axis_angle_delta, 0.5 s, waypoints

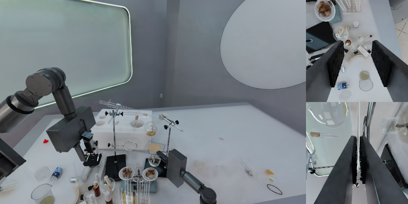R 667 -22 151, 76 64 -7, -10 2 -99, 3. L 469 273 338, -2 -14 -99, -98 18 0, 35. Base. Camera 49 4 779, 90 2 -44, 3 -100 1

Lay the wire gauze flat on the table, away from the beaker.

right position: -0.2 0.4 2.4; rotation: -0.86 0.51 -0.06 0.5; gripper: 0.0
left position: 0.0 0.0 0.0; rotation: -0.65 -0.47 0.59 0.4; gripper: 3.4
base: 0.0 0.0 0.0
